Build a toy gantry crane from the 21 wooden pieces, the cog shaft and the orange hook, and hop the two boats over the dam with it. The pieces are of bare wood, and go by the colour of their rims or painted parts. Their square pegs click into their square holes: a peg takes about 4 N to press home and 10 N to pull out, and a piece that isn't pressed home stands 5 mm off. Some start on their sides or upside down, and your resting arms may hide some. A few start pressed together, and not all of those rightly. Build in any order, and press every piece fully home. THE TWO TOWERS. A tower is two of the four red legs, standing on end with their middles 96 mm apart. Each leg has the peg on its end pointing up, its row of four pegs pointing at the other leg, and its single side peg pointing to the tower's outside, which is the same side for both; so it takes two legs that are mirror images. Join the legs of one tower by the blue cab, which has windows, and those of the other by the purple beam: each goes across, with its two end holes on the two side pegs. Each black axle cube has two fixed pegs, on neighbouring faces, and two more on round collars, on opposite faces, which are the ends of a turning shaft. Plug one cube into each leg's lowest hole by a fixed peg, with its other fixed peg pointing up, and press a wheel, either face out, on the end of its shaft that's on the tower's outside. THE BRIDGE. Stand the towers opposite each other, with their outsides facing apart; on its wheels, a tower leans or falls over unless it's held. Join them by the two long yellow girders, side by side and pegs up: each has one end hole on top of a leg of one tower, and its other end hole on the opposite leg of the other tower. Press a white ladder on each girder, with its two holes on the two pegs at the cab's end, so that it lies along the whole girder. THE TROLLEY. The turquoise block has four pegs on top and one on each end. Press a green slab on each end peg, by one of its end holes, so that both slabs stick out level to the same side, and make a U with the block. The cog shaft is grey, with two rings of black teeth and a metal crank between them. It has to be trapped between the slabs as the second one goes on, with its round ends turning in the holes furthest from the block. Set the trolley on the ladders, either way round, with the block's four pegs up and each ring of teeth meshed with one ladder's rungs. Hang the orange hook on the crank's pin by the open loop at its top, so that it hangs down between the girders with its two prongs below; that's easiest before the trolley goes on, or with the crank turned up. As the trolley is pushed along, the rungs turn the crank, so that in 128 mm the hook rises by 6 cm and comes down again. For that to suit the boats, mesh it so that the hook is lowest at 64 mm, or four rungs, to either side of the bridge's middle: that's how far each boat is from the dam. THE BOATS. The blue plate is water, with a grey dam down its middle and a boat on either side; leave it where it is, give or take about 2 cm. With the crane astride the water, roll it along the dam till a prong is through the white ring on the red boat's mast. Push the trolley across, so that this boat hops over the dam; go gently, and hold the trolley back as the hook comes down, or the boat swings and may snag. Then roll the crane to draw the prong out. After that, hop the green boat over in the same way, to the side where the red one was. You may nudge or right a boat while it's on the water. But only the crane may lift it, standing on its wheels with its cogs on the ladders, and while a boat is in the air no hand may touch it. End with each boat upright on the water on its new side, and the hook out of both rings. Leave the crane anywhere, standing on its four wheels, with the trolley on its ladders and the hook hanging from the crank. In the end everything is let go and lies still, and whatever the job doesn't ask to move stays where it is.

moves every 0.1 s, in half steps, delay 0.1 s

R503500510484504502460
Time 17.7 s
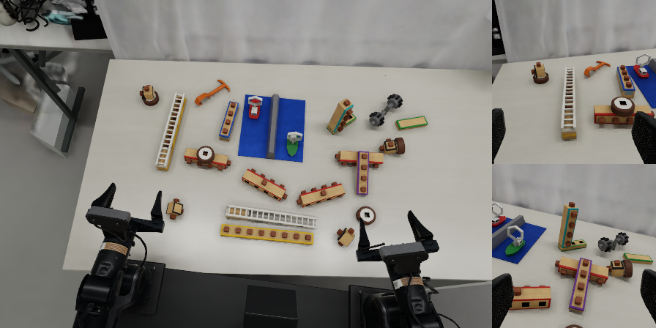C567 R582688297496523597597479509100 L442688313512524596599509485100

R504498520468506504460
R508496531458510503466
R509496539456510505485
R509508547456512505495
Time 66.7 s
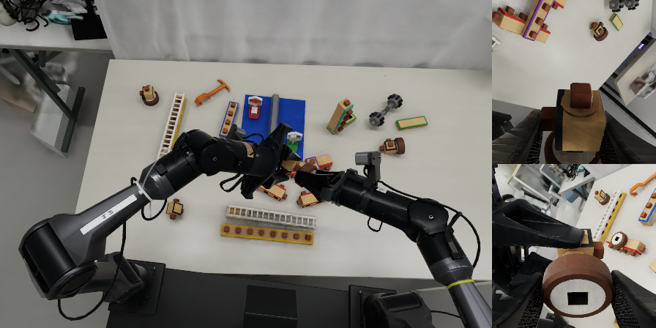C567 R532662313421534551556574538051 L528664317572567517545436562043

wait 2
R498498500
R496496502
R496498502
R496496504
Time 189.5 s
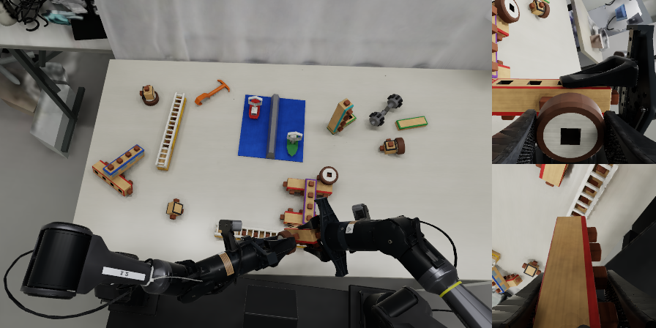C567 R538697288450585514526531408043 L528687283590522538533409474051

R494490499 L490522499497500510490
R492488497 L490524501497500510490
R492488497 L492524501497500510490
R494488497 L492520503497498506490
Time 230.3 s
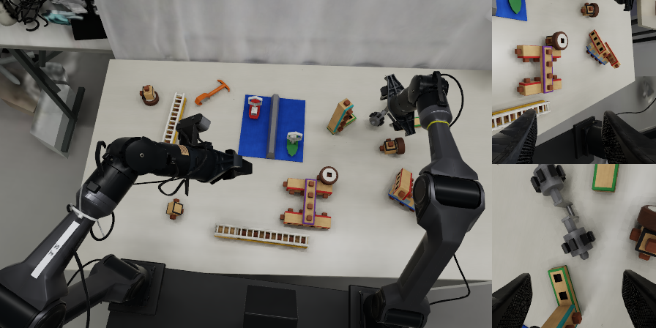C567 R608706377512594532526528408070 L501661314574566516568429481051

R577504483486546480500
R559524469480536484500
R542540459479524488500
R527546457477516493500
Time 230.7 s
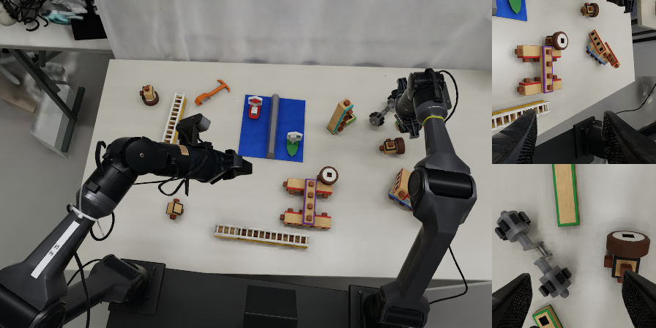C567 R616710374524595520510518402070 L501661314574566516568429481051

R520532467483510496500
R515526470486508498500
R513524472488506497500
R511522475490504497500
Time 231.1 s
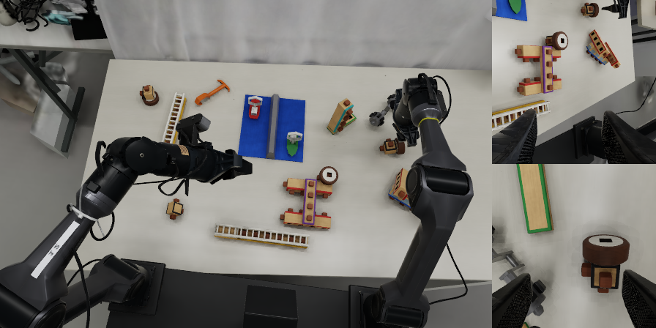C567 R617718369525596510506508401070 L501661314574566516568429481051

R511520477490502497500
R512514481492502497500
R512510484494502497500
R513508486
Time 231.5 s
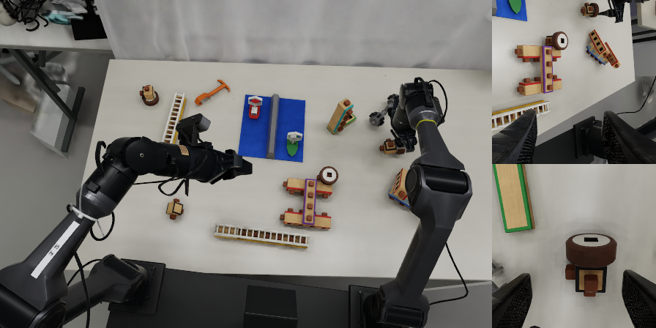C567 R617722366525597505506503400070 L501661314574566516568429481051

R513508486496502498500
R513510486496502498500
R513504492
R512500497
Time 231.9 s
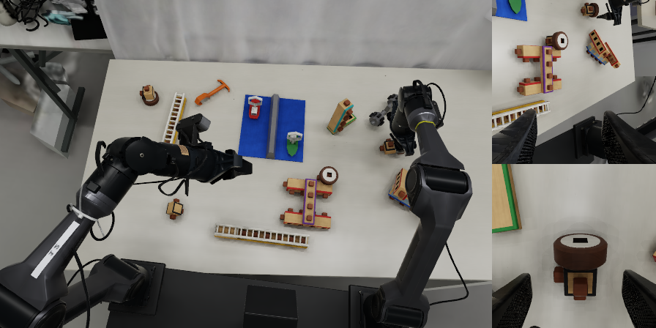C567 R617724364525597502506500400070 L501661314574566516568429481051

R510496499
R510494499
R510494499
R510494499
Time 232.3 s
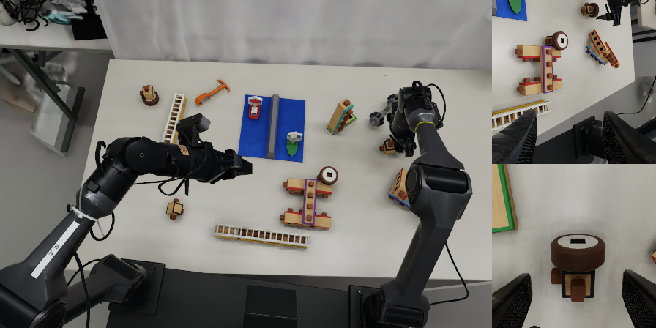C567 R617725364525597501505500400070 L501661314574566516568429481051

R508494501
R504496500
R502496502
R500496502
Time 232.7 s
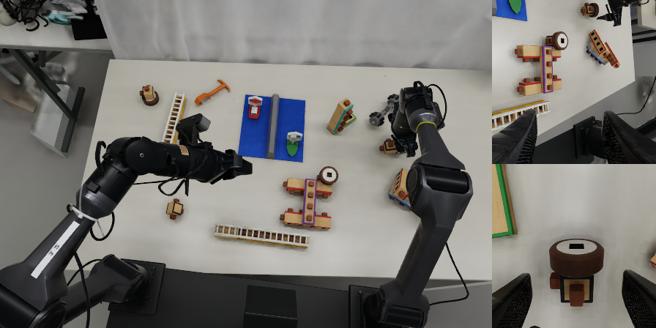C567 R618724363525597501505500400070 L501661314574566516568429481051

R500496500
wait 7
R506518501498502498500
R510532503
R512540503
R510534501
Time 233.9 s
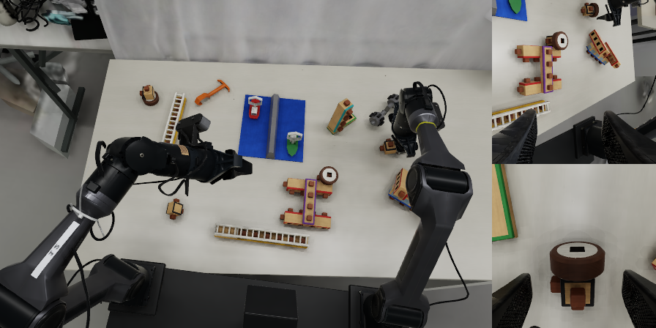C567 R619726364526596501504500400070 L501661314574566516568429481051

R508532499
R508530499
R506532499
R506532497498500498500
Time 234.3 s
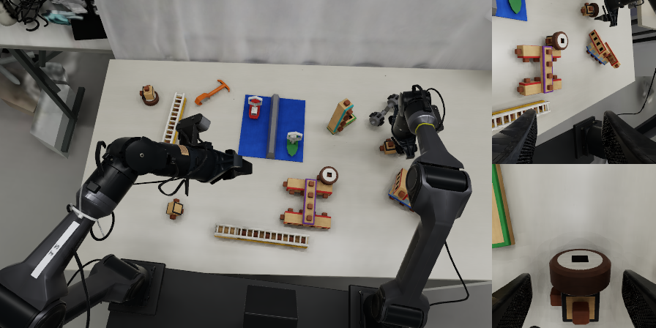C567 R621730364526596502504501400070 L501661314574566516568429481051

R504526498
R504524498
R504526498
R504522498
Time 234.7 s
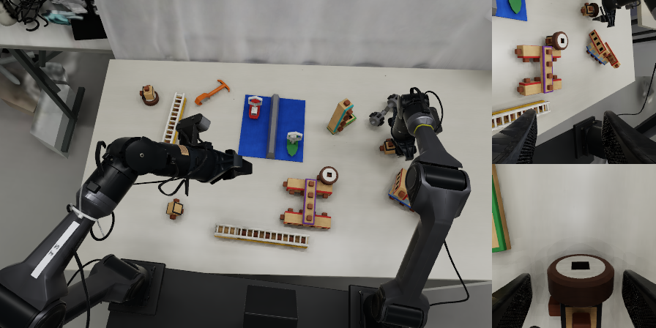C567 R621732364527596502504501400070 L501661314574566516568429481051

R502522496
R502518496
R500516498
R500514498
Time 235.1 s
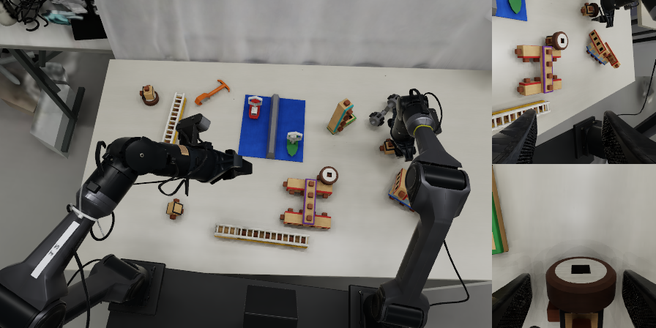C567 R622733364527596502504501400070 L501661314574566516568429481051

R500514496496502500460
R500512498498502500460
R500510498498500500460
R500510498498500500460
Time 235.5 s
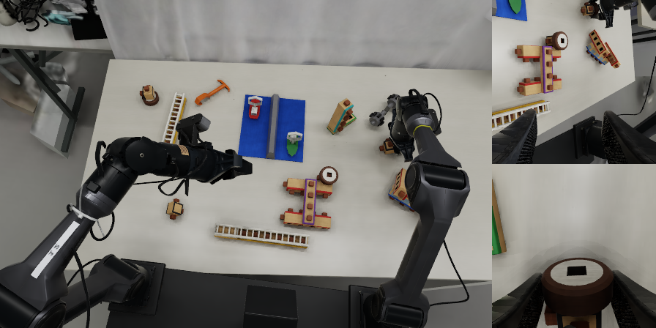C567 R622734364527596502504501400051 L501661314574566516568429481051

R500510498498500500460
R500508498498500500460
R500508498
R500508498
R500508498
R500506498
R500506498
R500506498
R500506498
R500506500
R500506500
R500506498
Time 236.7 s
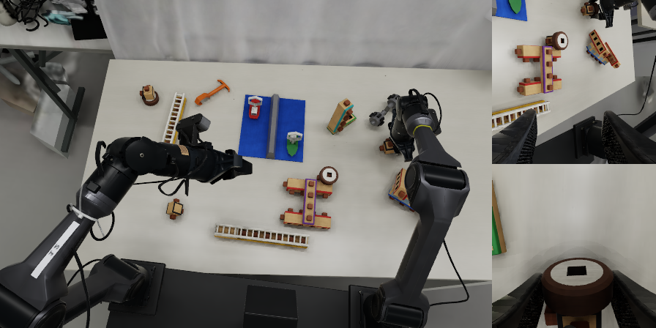C567 R622734364527596501504500400051 L501661314574566516568429481051

R500506498
R500506498
R500506498
R494482497 L508502517509490495512
R489460495500500504490 L516506532517480492512
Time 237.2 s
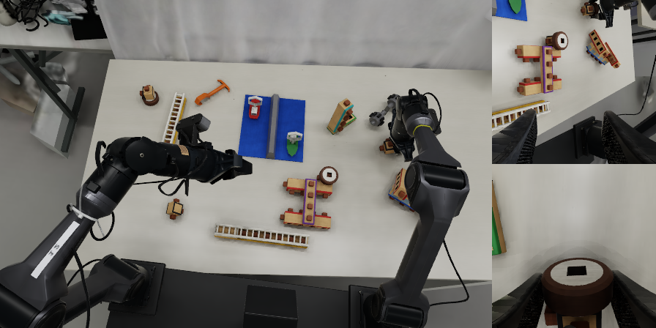C567 R622734364527596501504500400051 L501661314574565517568429481054

R464448488501502510490 L519506542523474489506
R441434481502502516490 L519504546523472489500
R438432483504502518490 L514502539519478490500
R428430484506500519490 L518504536517482492500
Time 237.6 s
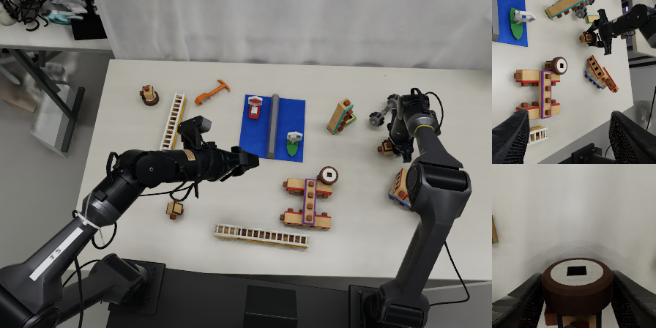C567 R618731362523597499501499400051 L504663320573560532567428482063

R421430481506500521490 L524508533515486492500
R415432478506502521490 L528512535513486494500
R411430476507502523490 L519512528510490497500
R411432476509502523490 L512510517504494500500
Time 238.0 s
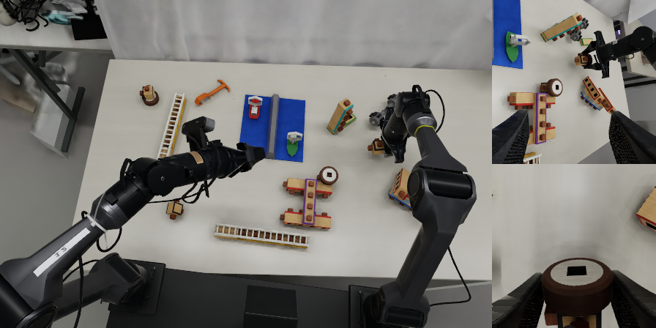C567 R605724358511599501500501400051 L508664325573553544565426482063

R413432476509502523490 L505506509
R411432476509504525490 L505506506
R409432476507504525490 L505506506
R410432474507504525490 L505506506
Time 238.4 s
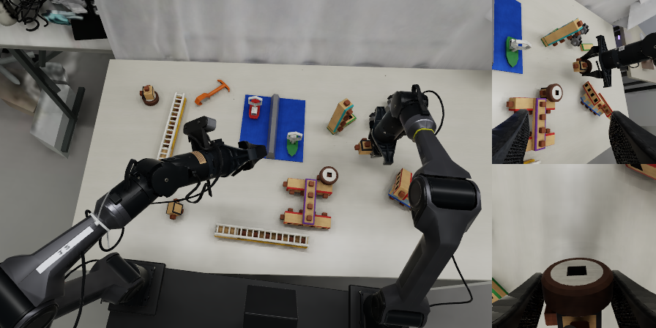C567 R594718355501600503498503400051 L508665326572553544565426482063

R410432472507504525490 L503504506
R408432470507504525490 L502502504
R410432472507502525490
R408432472507502525490
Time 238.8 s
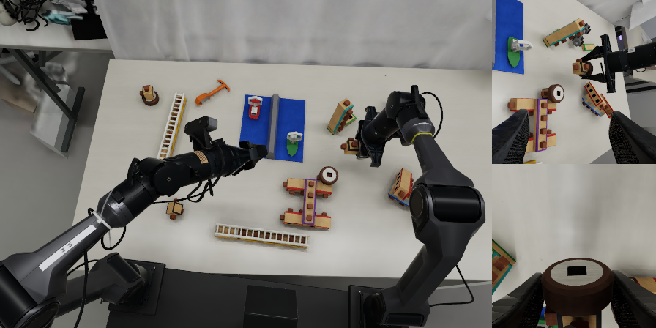C567 R580711351488599505495504400051 L508665326572553545566427482063

R408432470507502525490
R410432470507504525490
R410432468507504525490
R410432468507502527490
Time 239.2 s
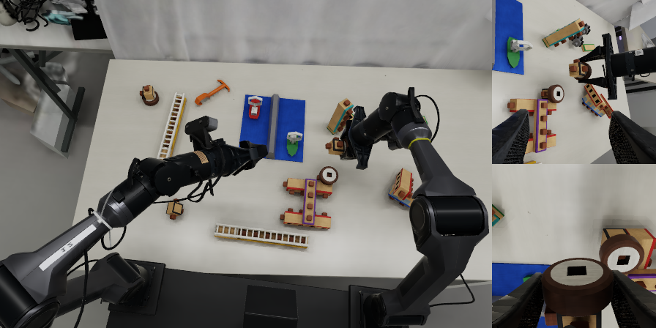C567 R567705347476597507492505400051 L508665326572553545566427482063

R412432470507502527490
R410432470509502527490
R410432470509504527490
R410432470509504525490
